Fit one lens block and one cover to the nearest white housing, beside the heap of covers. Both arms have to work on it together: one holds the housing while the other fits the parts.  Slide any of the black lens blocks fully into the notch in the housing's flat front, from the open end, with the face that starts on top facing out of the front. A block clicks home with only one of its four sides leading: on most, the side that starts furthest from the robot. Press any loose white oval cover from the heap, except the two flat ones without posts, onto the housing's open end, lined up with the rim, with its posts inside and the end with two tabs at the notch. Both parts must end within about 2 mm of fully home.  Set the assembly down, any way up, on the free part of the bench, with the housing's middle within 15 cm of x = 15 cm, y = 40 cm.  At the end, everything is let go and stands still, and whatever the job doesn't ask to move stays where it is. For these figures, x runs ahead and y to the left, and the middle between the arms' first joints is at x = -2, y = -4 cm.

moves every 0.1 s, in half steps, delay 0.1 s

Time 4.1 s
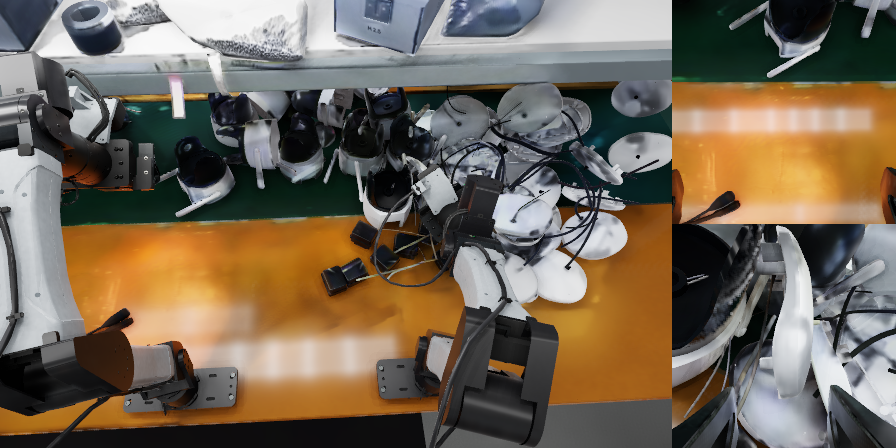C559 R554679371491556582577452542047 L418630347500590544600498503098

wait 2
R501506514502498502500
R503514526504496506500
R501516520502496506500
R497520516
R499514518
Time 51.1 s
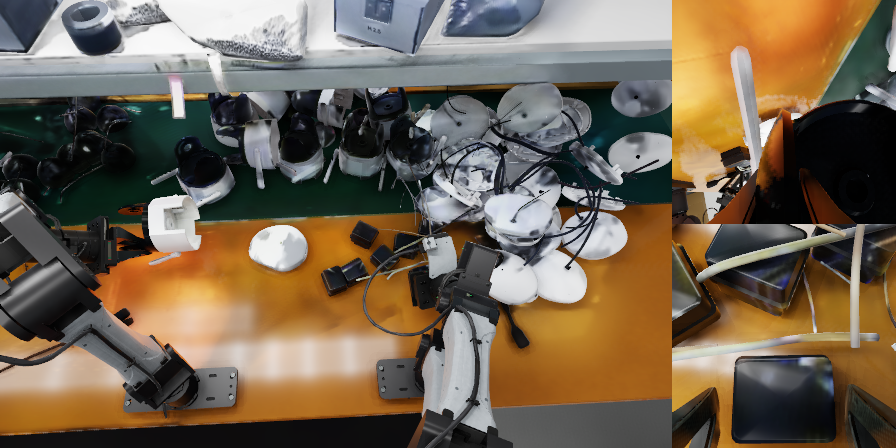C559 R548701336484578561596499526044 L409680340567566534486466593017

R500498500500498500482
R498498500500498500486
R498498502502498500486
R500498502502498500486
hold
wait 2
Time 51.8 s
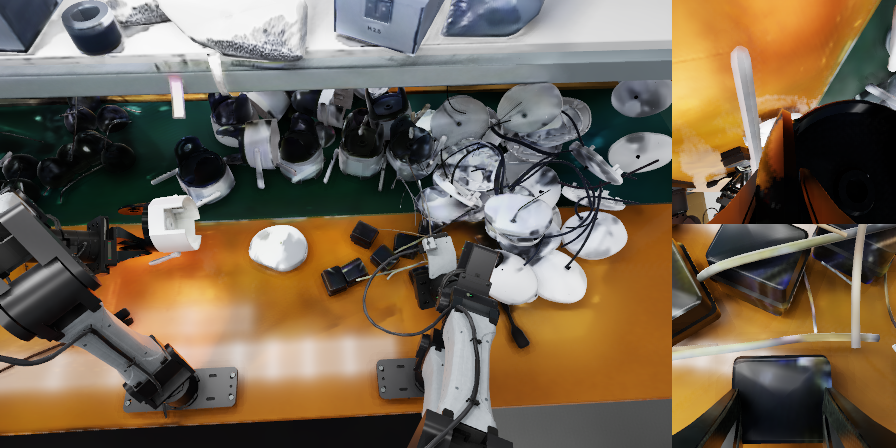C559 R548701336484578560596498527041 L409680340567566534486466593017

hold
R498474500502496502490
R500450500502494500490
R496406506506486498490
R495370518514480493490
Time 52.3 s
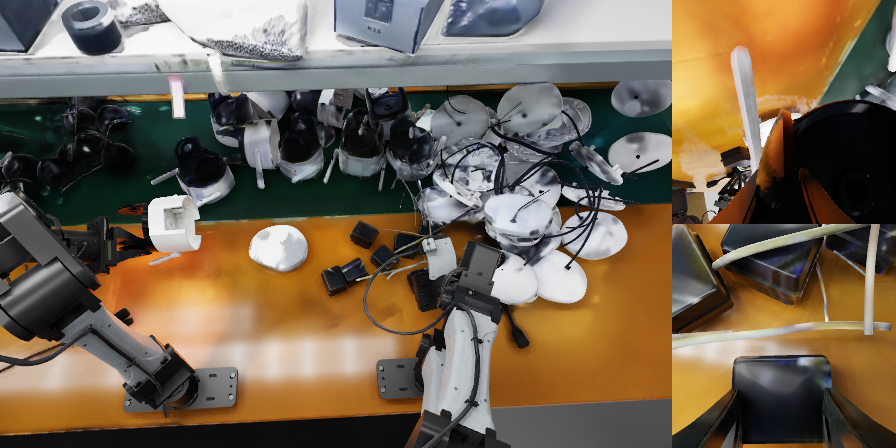C559 R547699334481580556596502530041 L409680340567566534486466593017

R470380529520472491490
R447410527521464489490
R439444515514468493490
R439456513510472493490
R437458517512474493490
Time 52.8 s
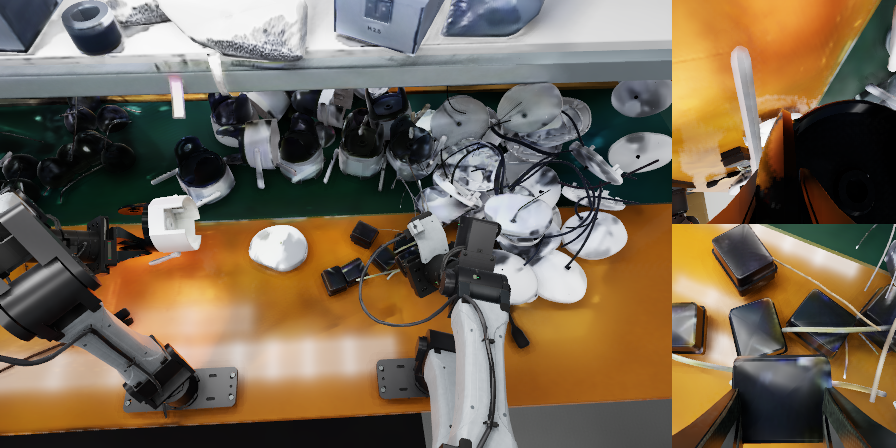C559 R537683337468576556584495553041 L409680340567566534486466593017

R445460519512480493490
R445462521510482493490
R441460521510480493490
R447460521510482493490
R443460523512482493490
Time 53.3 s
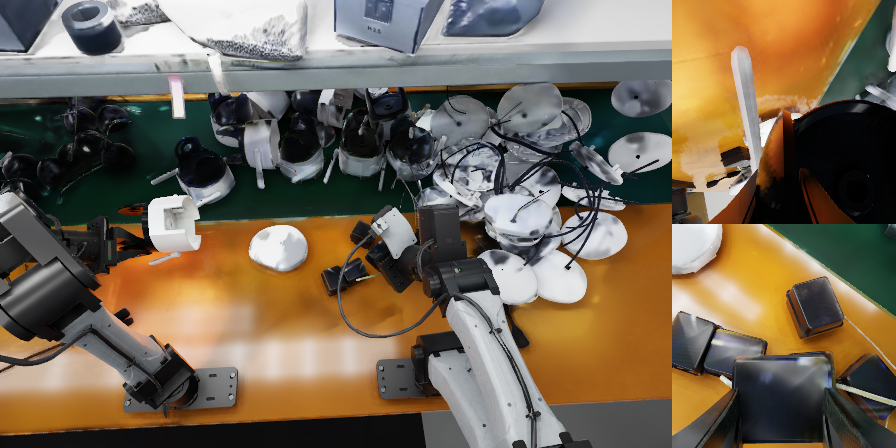C559 R523679338459575552570490570041 L409680340567566534486466593017

R437458525514478493490
R443460523512480495490
R441458525512478495490
R433456525514474495490
R437456523516476495490
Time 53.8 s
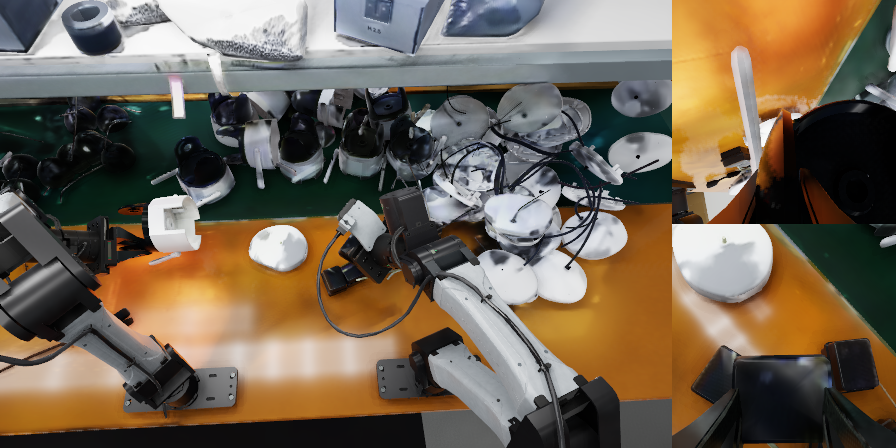C559 R510677341452576544554486583041 L409680340567566534486466593017

R433456523518474495490
R429456524518470495490
R435458523516472495490
R431456522516470495490
R421454520516466497490
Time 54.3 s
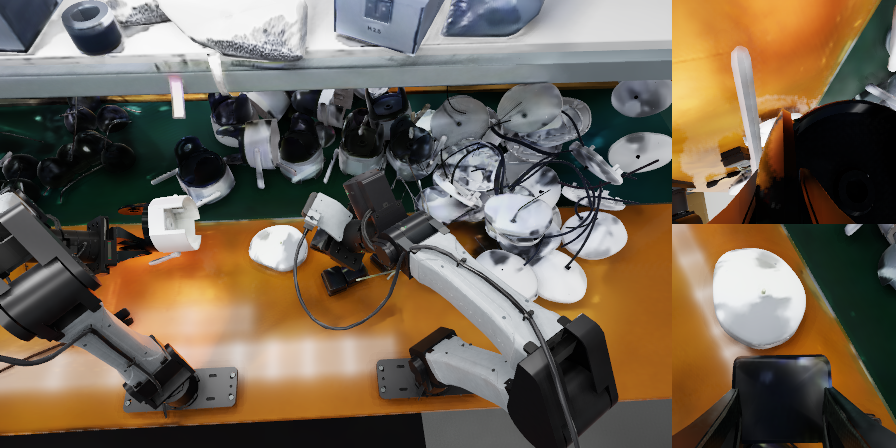C559 R495672343446576537533479592041 L409680340567566534486466593017

R425456518516470497490
R423456516516466499490
R417454516516464499490
R423456516514466499490
R421456512514464499490
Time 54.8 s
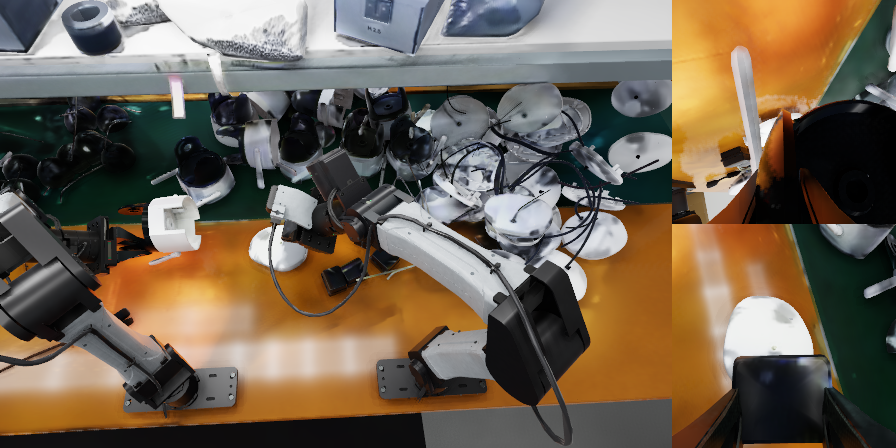C559 R481668347441576529513473595041 L409680340567566534486466593017

R417458510514462499490
R423460508512466499490
R422462506512464499490
R417462508512464499490
R419462508512466501490
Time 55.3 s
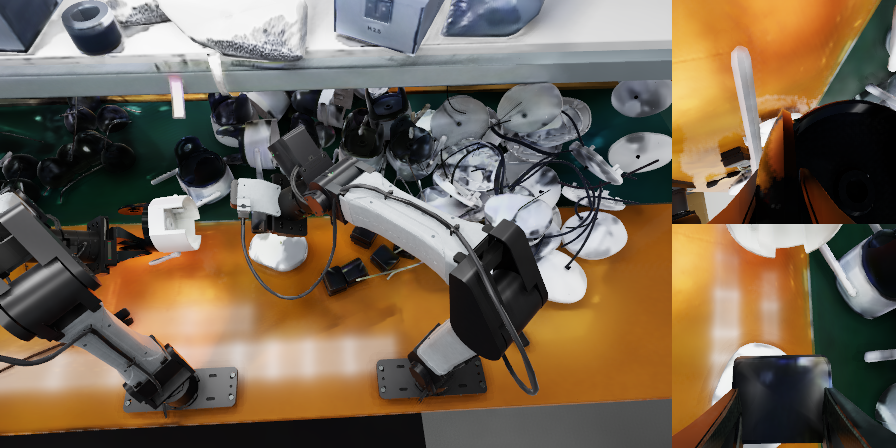C559 R465664350438576518489469594041 L409680340567566534486466593017

R426470500510478503490
R436476495508490504490
R442480493506498504490
R452480500504504504490
R460480508504508504490
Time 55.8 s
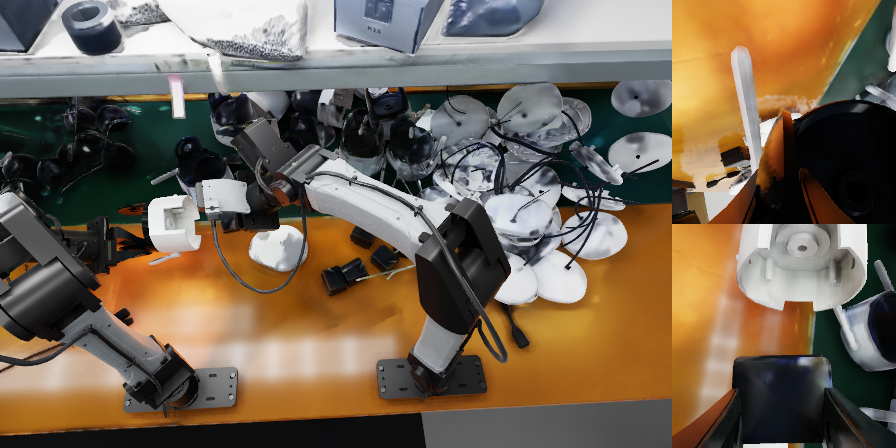C559 R453663348436576513478466591041 L409680340567566534486466593017

R471480511504508504490
R475482511504508502490
R476482509504508502490
R474482509504508504490
R474482507504510504490
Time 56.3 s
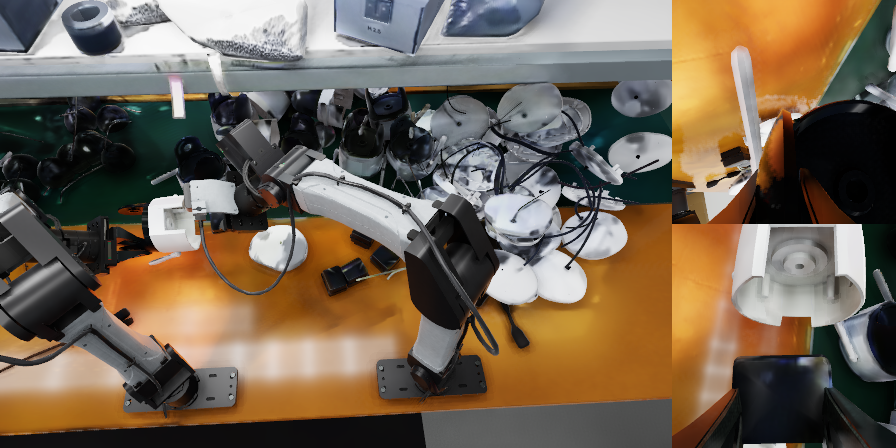C559 R449663348436576513479466592041 L409680340567566534486466593017

R474482509504510504490
R476482509504510504490
R482482509504508502490
R487482509504508502490
R487480509504506502490
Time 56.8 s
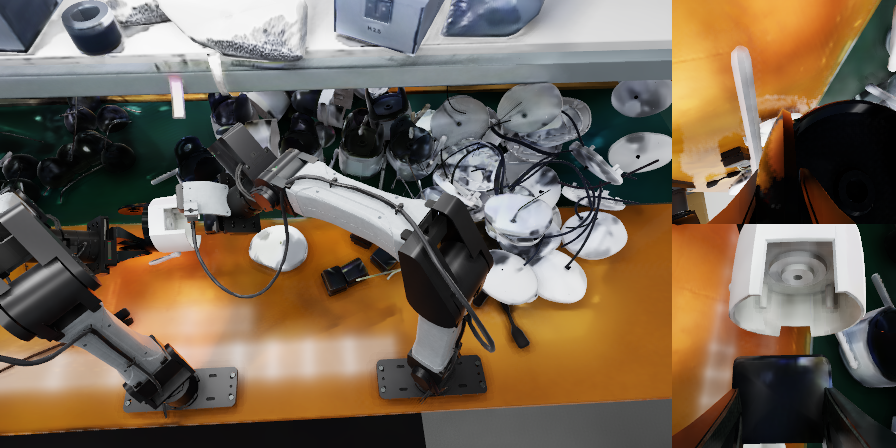C559 R447663348436575515481466592041 L409680340567566534486466593017

R489482509504506502490
R489482509504506502490
R494486506
R496492504
hold
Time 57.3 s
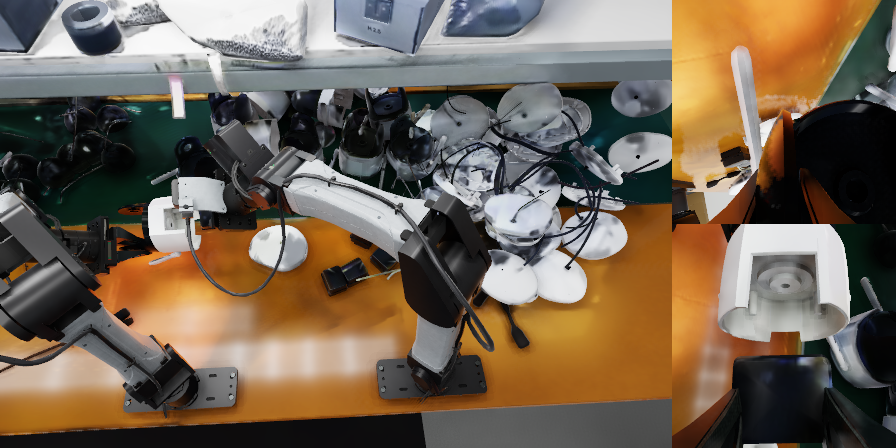C559 R445660349435574518484464592041 L409680340567566534486466593017

hold
hold
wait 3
R492502500500500502490
R484504499502500504490
R478506501502500506490
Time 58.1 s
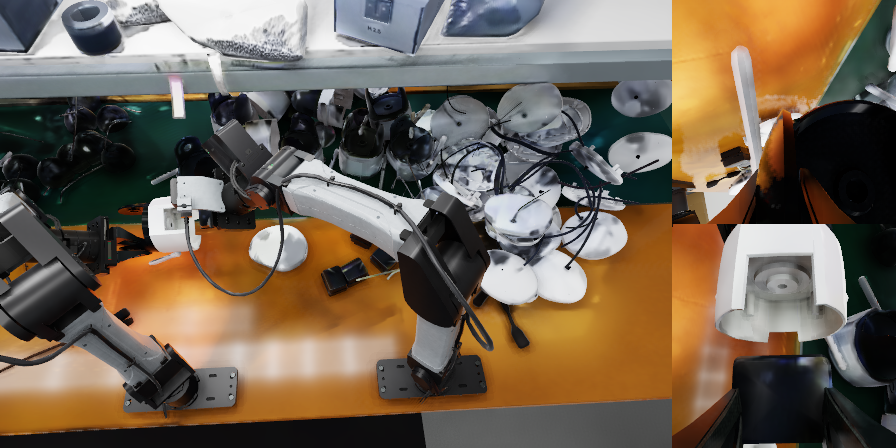C559 R444661349435574518484464592041 L409680340567566534486466593017

R476508501502500506490
R480512501
R482512501500502504490
R488506503
R492504502
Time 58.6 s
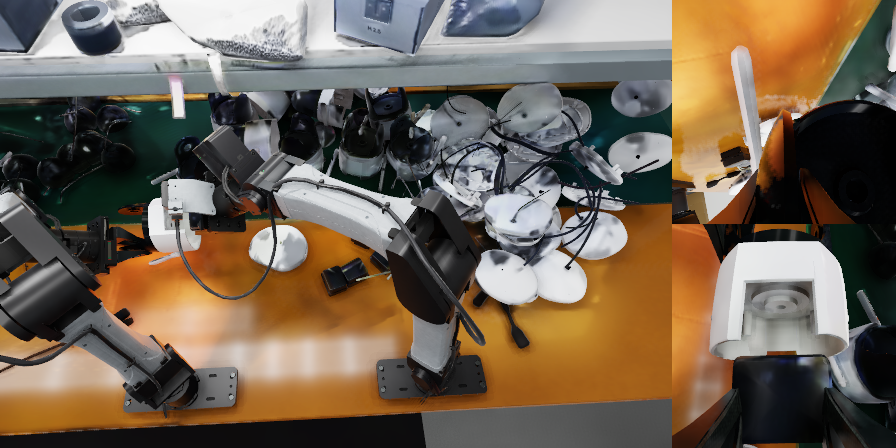C559 R440662349433572518485462591041 L409680340567566534486466593017

R494506502
R492506500
R490504501
R488500501
R488496503
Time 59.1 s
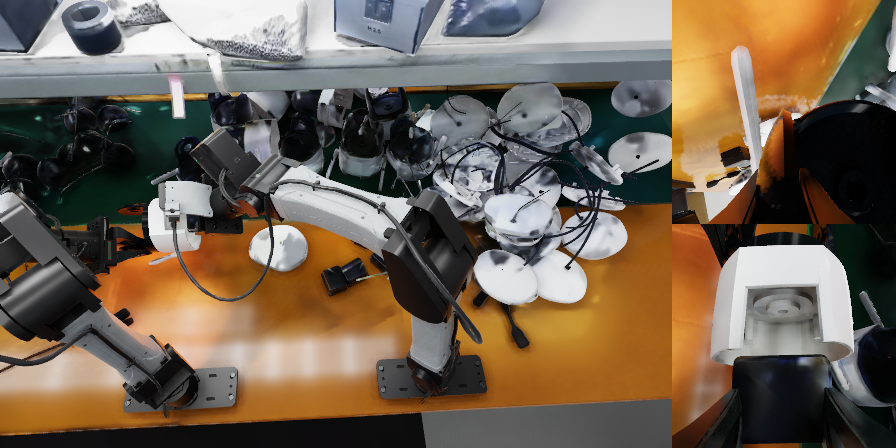C559 R439663348433572518485463592041 L409680340567566534486466593017

R488494501
R488494501
R490496503
R494496504
R496498504
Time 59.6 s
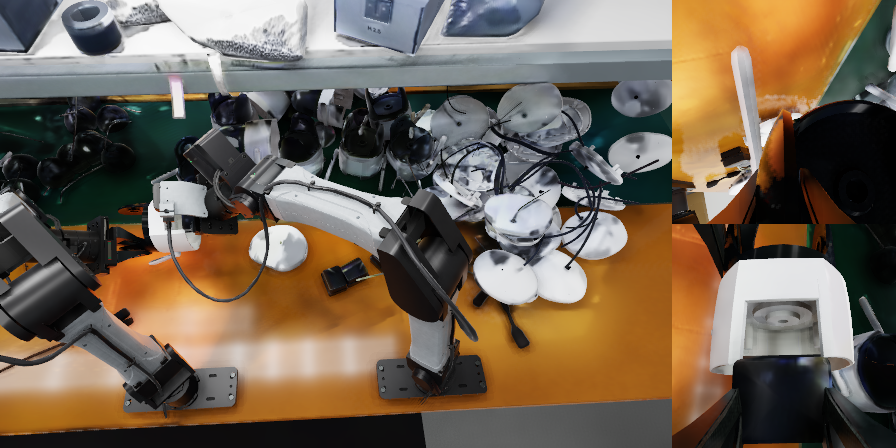C559 R437663348433572518485463592041 L409680340567566534486466593017

R498498504
R498498504
R498498504
R498498502
hold
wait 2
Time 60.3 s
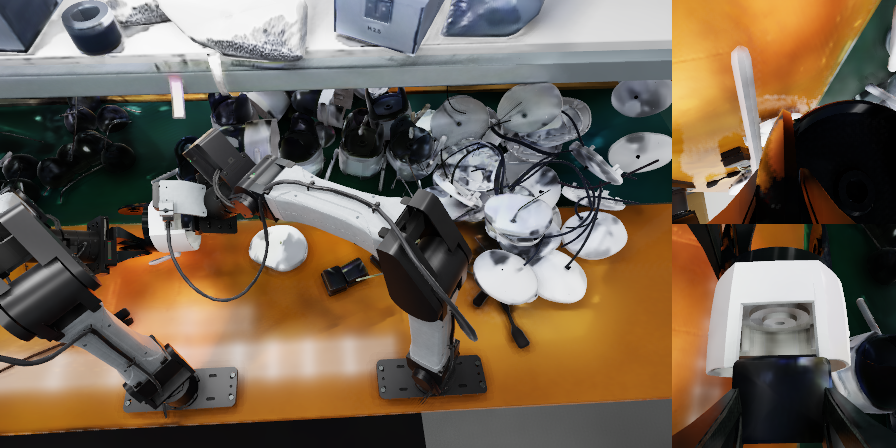C559 R436662348432571519486462592041 L409680340567566534486466593017

hold
R494502500
R488502499
R486500499
R484498499
R482496499
R484496499
R484498499
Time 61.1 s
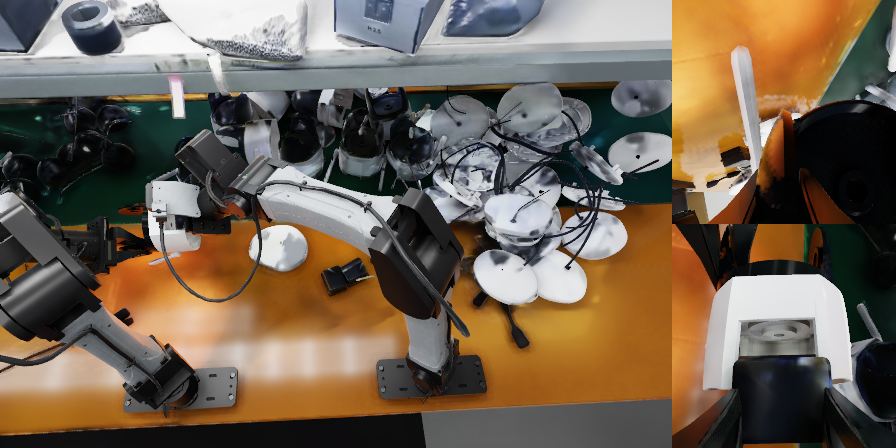C559 R433663348432571519486462591041 L409680340567566534486466593017

R484498499
R486498499
R486500497
R482500497
R480500495
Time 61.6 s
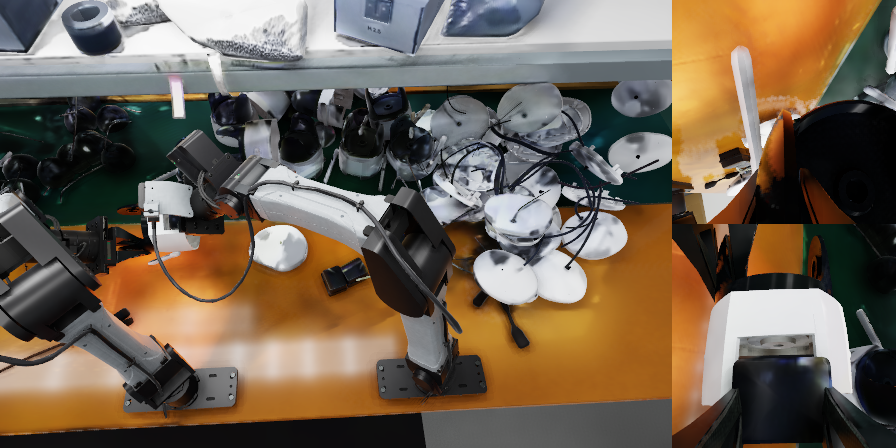C559 R431663348433571520486462591041 L408680340567566535485466593017

R478500495
R476498495 L506498500
R474496493 L506498500
R476496493 L510496501
R478494493 L512496501
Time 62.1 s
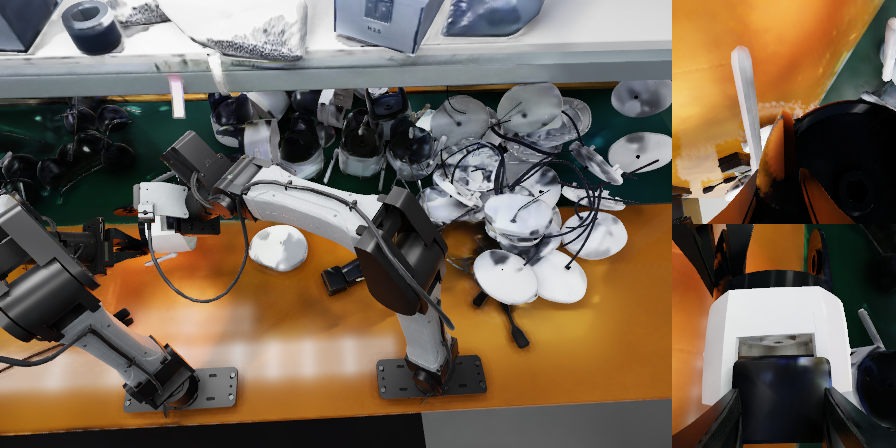C559 R429663348434573520486462591041 L406680340565567536485465593017

R480492493 L512494501
R480492493 L514494501
R482492493500496504490 L514494501
R482492493500496504490 L514494501
R482492493500496506490 L514494501
R482492493500496506490 L514494501
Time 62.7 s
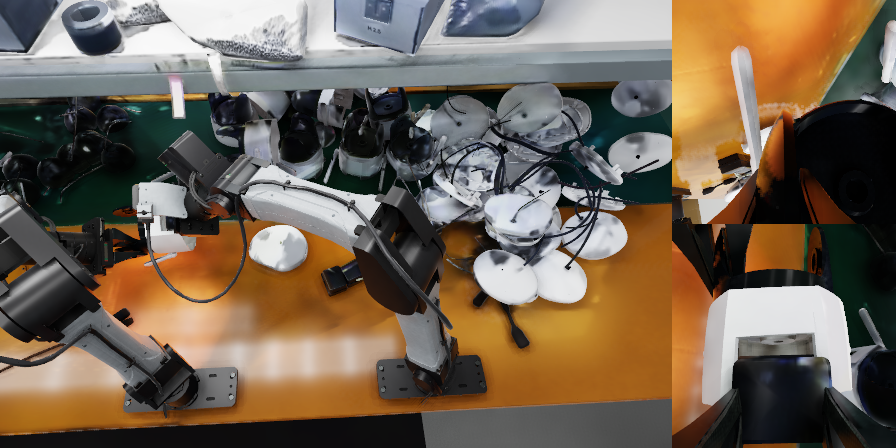C559 R429664348435573520486462592041 L406680340565567536484466593017

R494492494500496504490 L514494501
R506492494500496504490 L514494501
R508492494500496506490 L514494501
R516492495500496504490 L514494501
R522490495500494504490 L514494501
R524490493500494504490 L514494503
R528490495500494504490 L512494505
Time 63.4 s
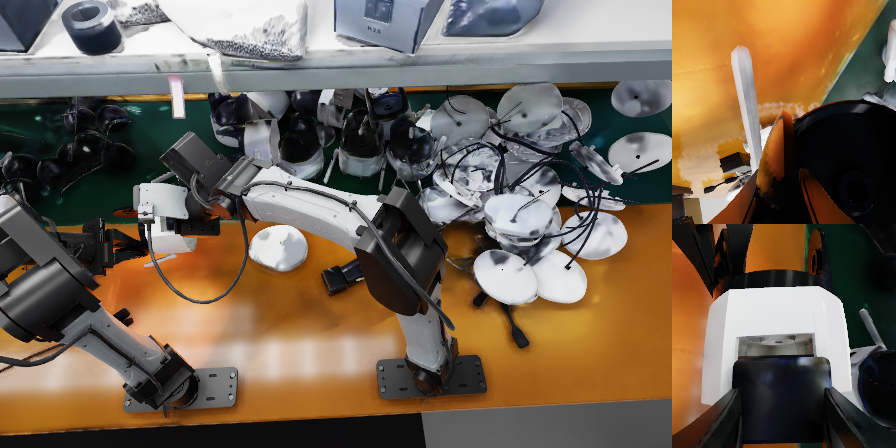C559 R430664348434572520486462591041 L407680339565567535485466593017

R526492495 L508496504
R526494497 L504498504
R518496495
R510498495498498502490
R510498495
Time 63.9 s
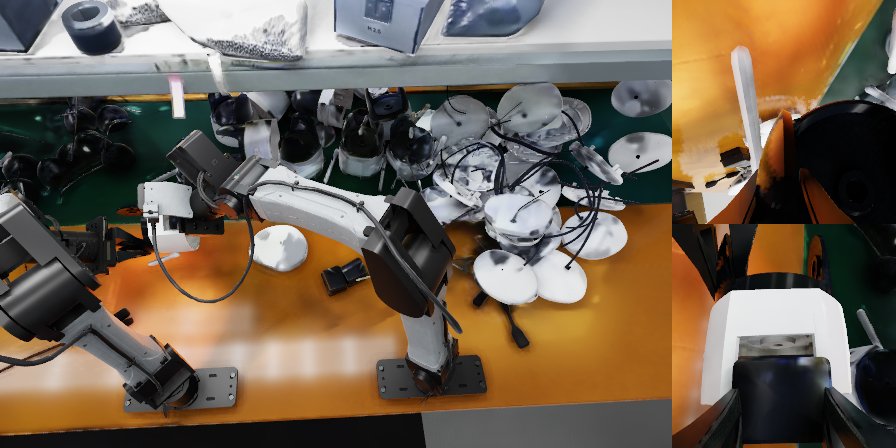C559 R431663348433571520486462591041 L408680340567566534486466593017

R510498495
R510498495
R510498495
R510498495
R510498495
R510498495
R510498495
R508498496
R506496498
R504496500
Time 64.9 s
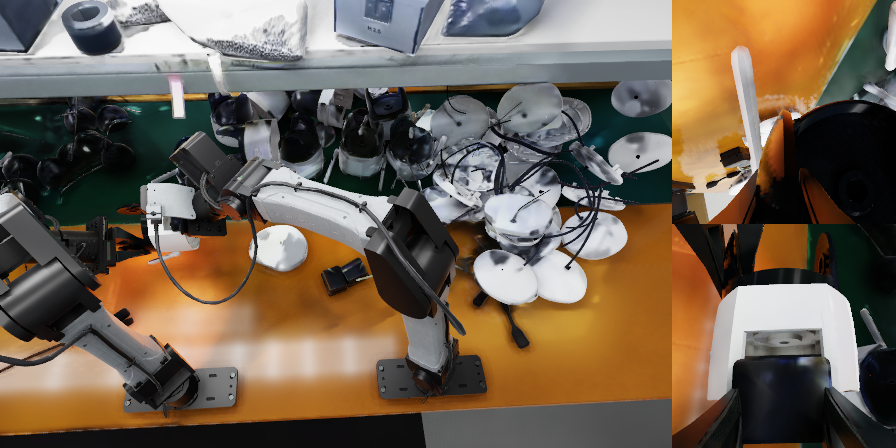C559 R432663347432571518485463592041 L408680340567565535486464592017

R502496500
R502496500
hold
hold
hold
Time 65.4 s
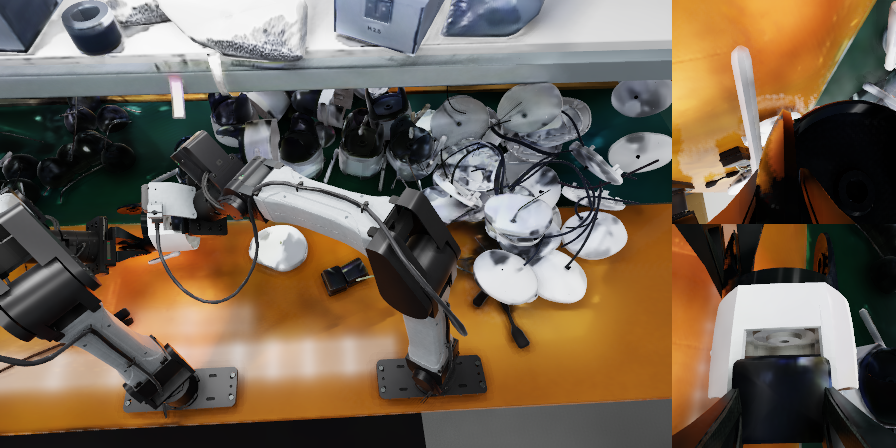C559 R432662347432571518486462592041 L408680340567565535486465592017

hold
hold
hold
R498500500
R494498502502500498490
R490498501
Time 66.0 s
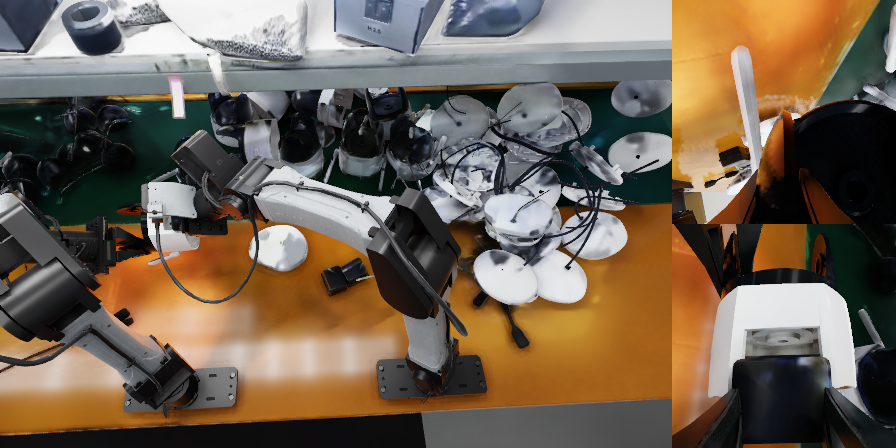C559 R432662347432571518485462591041 L408680340567565535486466593017

R486496503
R480496503
R472494503
R474496505
R472504507
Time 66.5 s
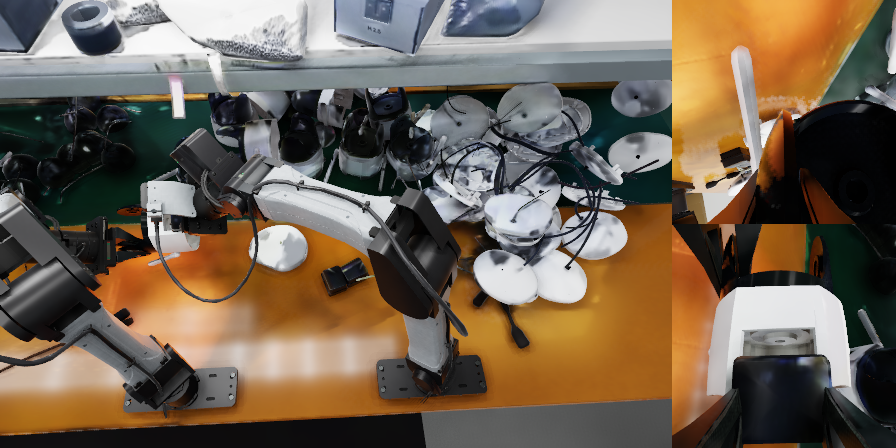C559 R432661347432571518485462591041 L408680340567566534486466593017

R468512504
R468512504
R468514504
R466516506
R468518506500504496490
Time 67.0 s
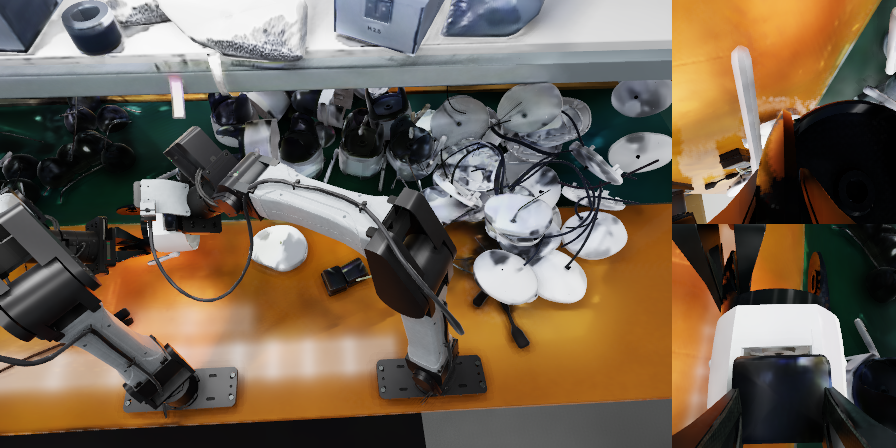C559 R430660347431570518485462591041 L408680340566566535486465593017

R470518506
R470518504 L502498498
R472518505 L504498498
R472518505 L504498498
R476516505 L506498500
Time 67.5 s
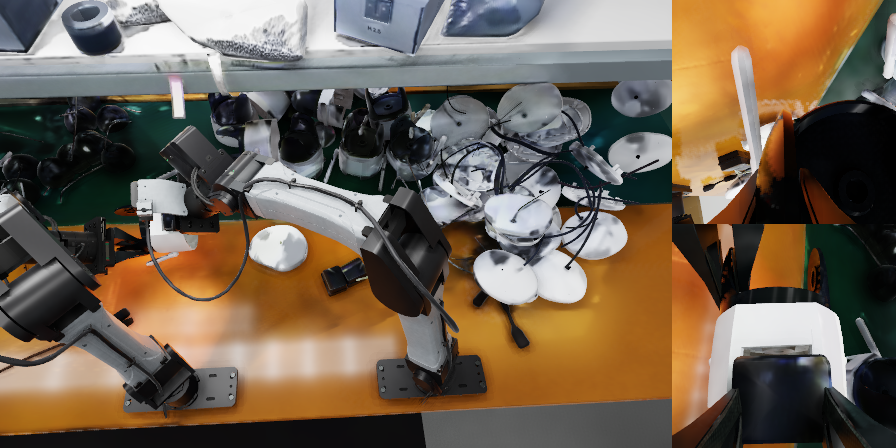C559 R429660347432571518484462591041 L407680340566567535485466593017

R478514505 L508496500
R478514505 L508496500
R478514505 L508496500
R490514505500504498490 L508496500
R502512506502504496490 L508496500
R504512506 L508494500
R512512507502504496490 L508496500
R518512507502504494490 L508496500
R522512507502504494490 L508496502
R524514507502504492490 L506496502
R524516507502504492490 L504498504
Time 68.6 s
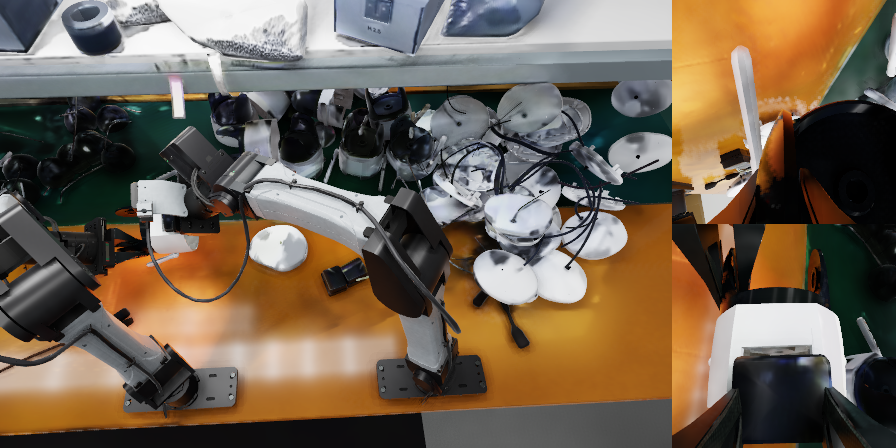C559 R430660347432571518484462591041 L408680339567566534486466593017

R524516509502504492490
R518516509502506492490
R512516509502506492490
R510516509502506492490
R512516509502506492490
R512516509502506492490
R512516509502506492490
R512516509502506492490
R510516509502506492490
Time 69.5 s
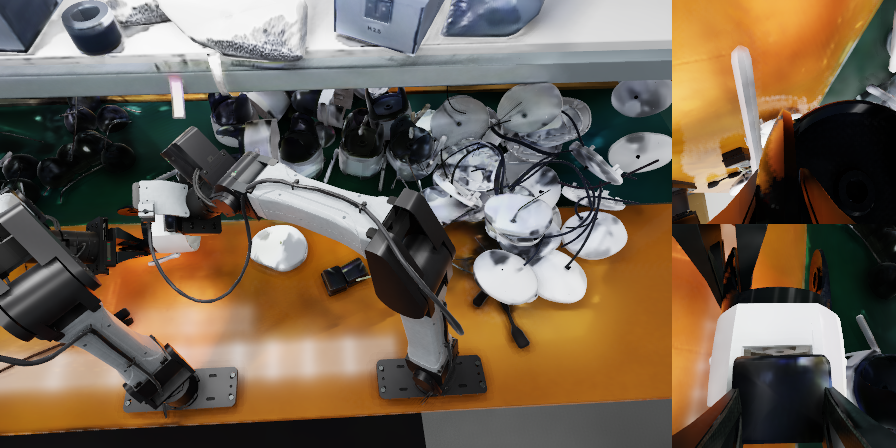C559 R431660347434573519485462591041 L408680340567566534486465593017

R506512506500504496490
R502510502
R500508500 L496502496
R500508498 L496504494
R500508498 L496504496
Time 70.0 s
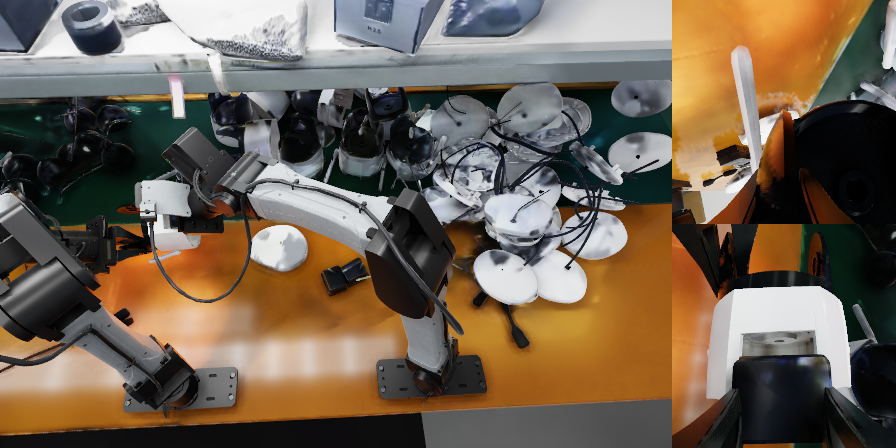C559 R432661348435573522486461591041 L409679340568564536485464592017

R500508498 L496504496
R500506500 L496504494
R500504500 L496504496
R500504500 L496502496
R500504500 L498502498
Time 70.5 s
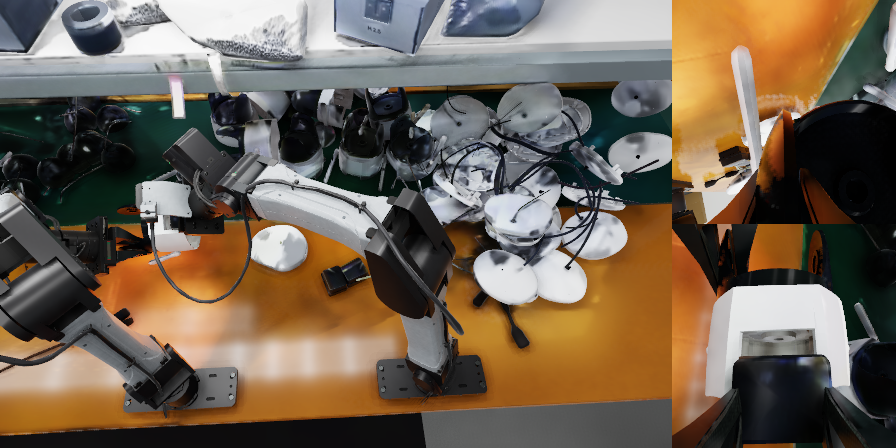C559 R432661348436574521486461591041 L408680340567565535486465593017

hold
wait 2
R496504500
R494506500
R492506500500500498490
R490502499
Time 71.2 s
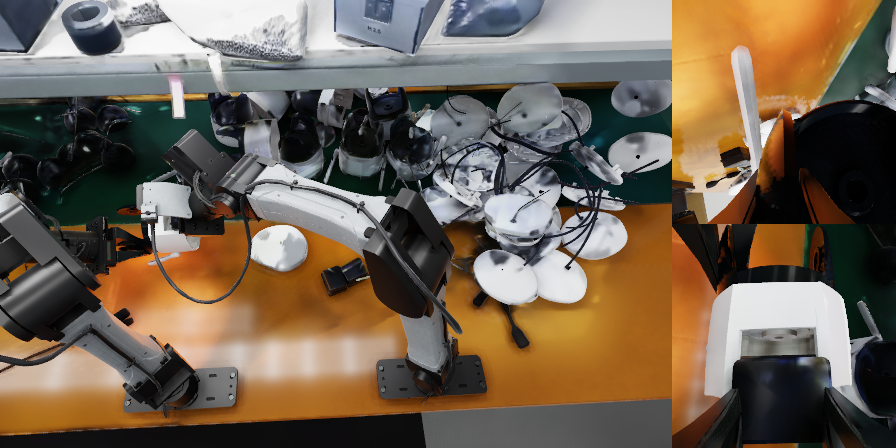C559 R432663348436574521486462591041 L408680340567566534486466593017

R490498499
R490494501
R490492501
R490492501
R490492501
R490492501
R490492501
R492490504
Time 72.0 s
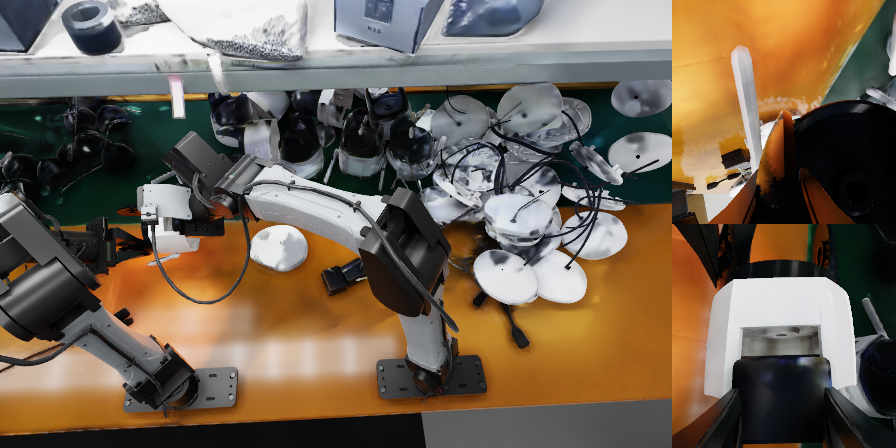C559 R432664348437575521485463592041 L408680340567566534486466593017

R492490502 L502496500
R494492502 L502496500
R496494500 L502496500
R496496500
R498496500
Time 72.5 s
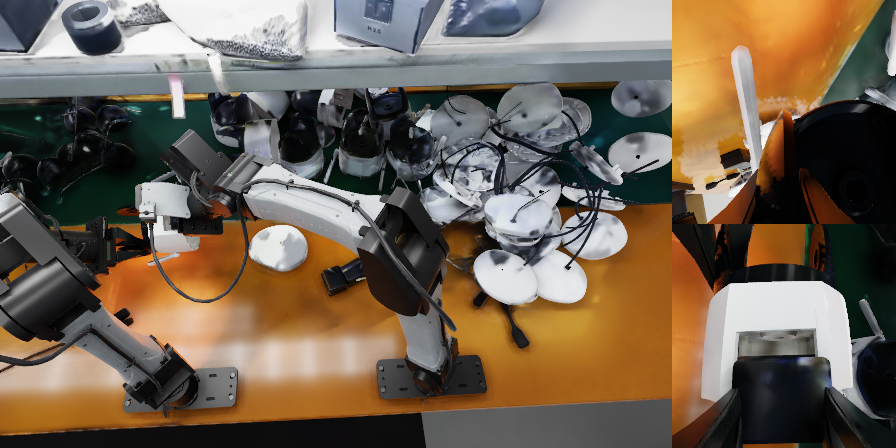C559 R431663348437575521486462591041 L408680340567566534486466593017

R498496498
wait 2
R498496498500502496490
R498496498500502492490
R496496498501504490490
R496498500501504490490
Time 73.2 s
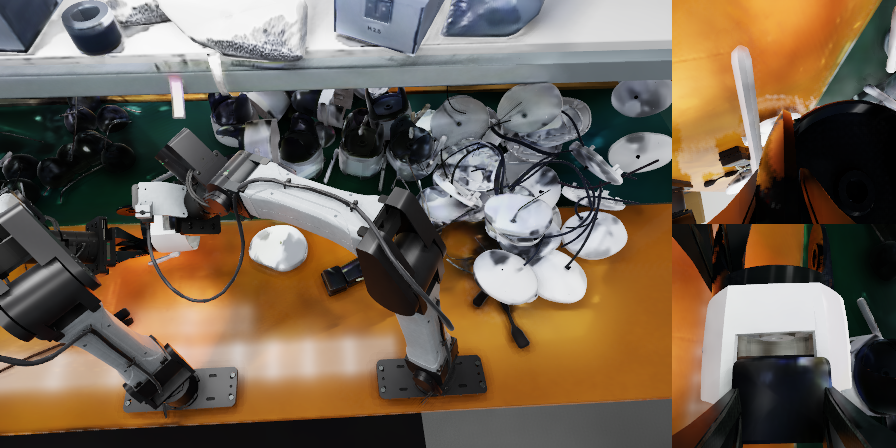C559 R431662348440577522485462591041 L408680340567565535485466593017

R494500500500504494490
R494502502
R494504504
R496504504
R496504504
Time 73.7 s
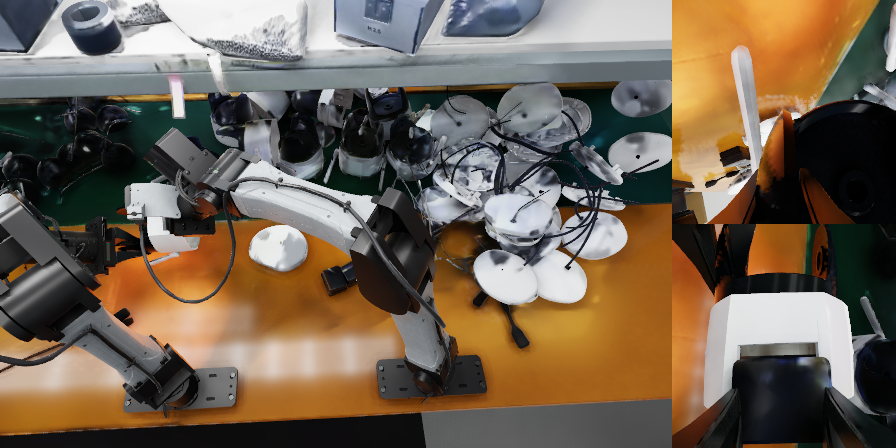C559 R430662347442578522485462591041 L408680340567565535486465593017

R498502502
hold
hold
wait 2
R502502504
R502502504
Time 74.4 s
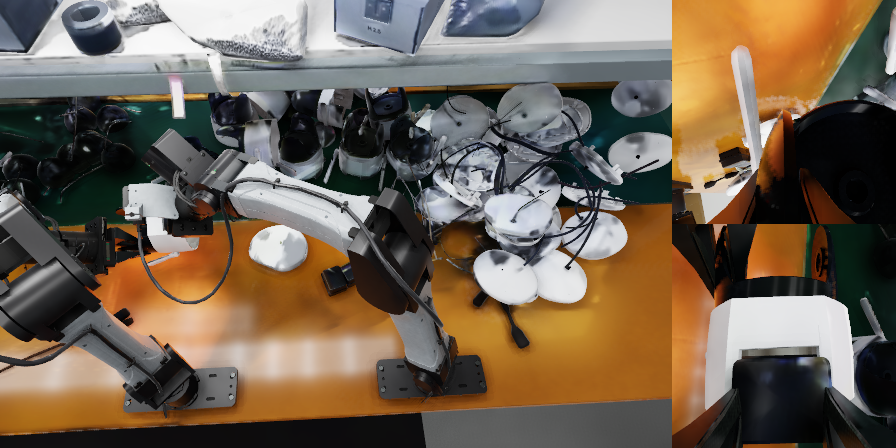C559 R429662347442578523485462591041 L408680340567566535485466593017

R502502504
R502502504
hold
R498502500
R494502500500500504490
R490500499500498508490
R488502497497496510490
R486506495497494512490 L504502498
R484508491495492514490 L506504496
R489506489495490512490 L510504495
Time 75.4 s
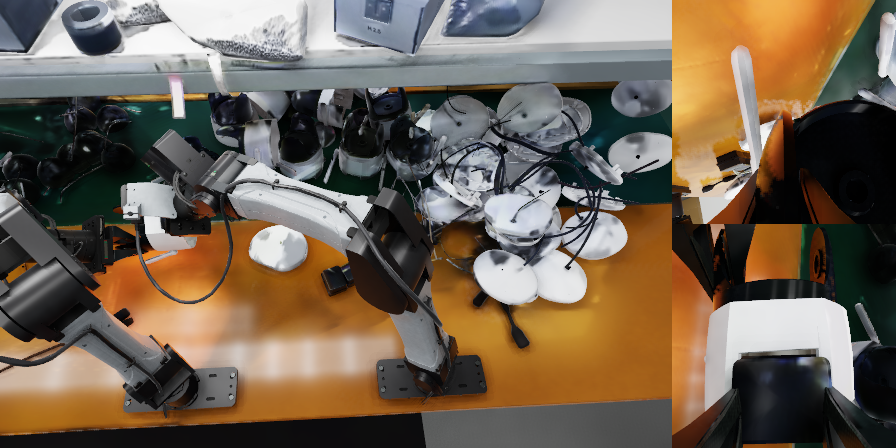C559 R427663348439576523486461591041 L406680341565567536485464592017

R493502488496492508490 L514502495
R495500488496494506490 L516500495500504496490
R495500488498494506490 L516500495500504494490
R495500490498494506490 L516500497500504494490
R495500490498494506490 L516500497500504496490
R495500490498494506490 L516500497500504496490
R495500490498494506490 L516500495500504494490
R495500490496490508490 L516500495500504494490
R493500490495486512490 L516500497500504494490
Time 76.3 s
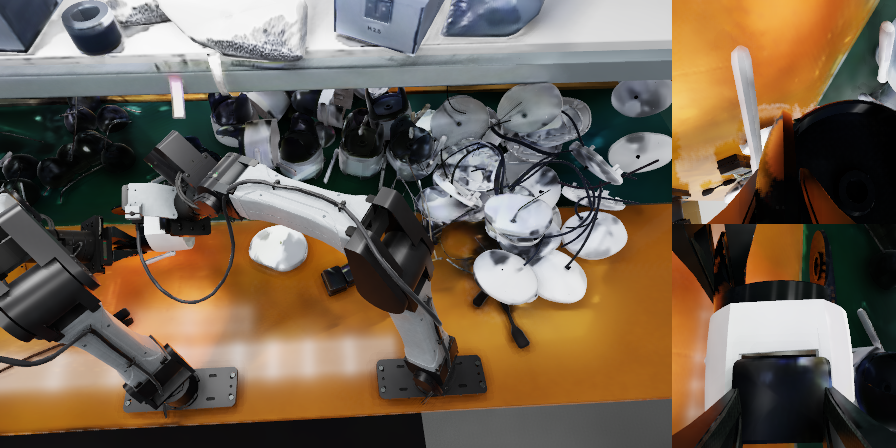C559 R427663348438575522486461591041 L406680340564567536485465592017

R493500488495484514490 L516500497500504494490
R493498488495484514490 L518498497500504494490
R495496488497486512490 L522498497502506492490
R497494488497488510490 L522496497502506492490
R497492488500490508490 L522496499504506492490
